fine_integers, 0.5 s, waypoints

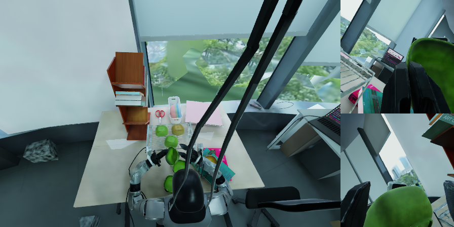R 264 -3 307, 39 81 44, 87 -17 -46, 69. L 283 74 263, 40 -85 33, -82 -18 54, 2. Camera -115 66 1021, 67 -3 -74, -6 -100 -1
26408,-305,30696,-11620,-3545,-13120,6887,28317,7389,26259,12851,-3474,12130,161

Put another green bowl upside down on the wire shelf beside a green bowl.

25505,-4231,33963,-8706,-233,-14026,6892,31504,3992,33378,9488,-2115,11267,0
